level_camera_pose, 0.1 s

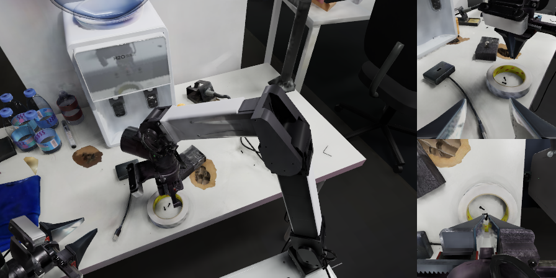R -97 630 372, 1 100 -1, 31 -2 -95, 5. L -260 561 247, 54 32 78, 82 -1 -57, 39. Camera 706, 0 75 66, 100 0 0
R476657343501600499531498405005 L435640312554532578582499443039

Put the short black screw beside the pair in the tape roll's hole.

R474666342501600500529499404000 L435640312554532578582499443040
